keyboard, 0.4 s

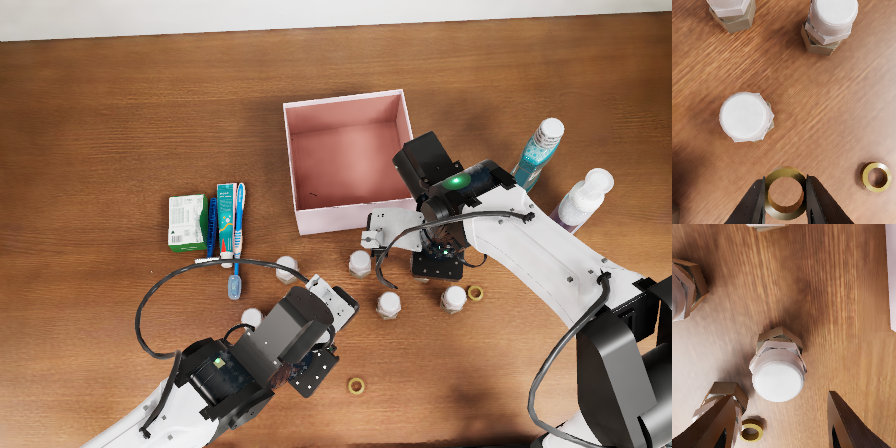R 116 820 279, -2 100 4, 11 -4 99, 44. L -40 809 161, 34 87 37, 74 -1 -67, 19. Camera 894, -2 93 37, 100 2 0

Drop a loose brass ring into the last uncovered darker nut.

R> d9 s13 k1 e11 j1 x1 L> d3 f14 w8 k2 q1 j2 x11
